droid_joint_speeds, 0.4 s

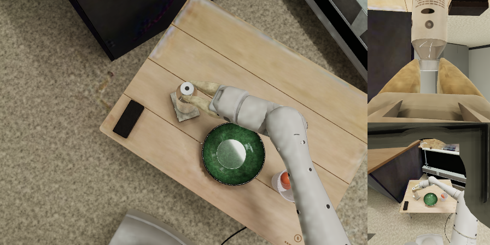R joints -20 62 74 69 2 52 -71, 586 159 218, -3 90 -44, -100 -4 0, 37. Camera 405 73 1012, 12 7 -99, 49 -87 0

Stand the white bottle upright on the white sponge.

[0.00, 0.01, 0.01, 0.00, -0.01, 0.00, 0.00, 0.56]
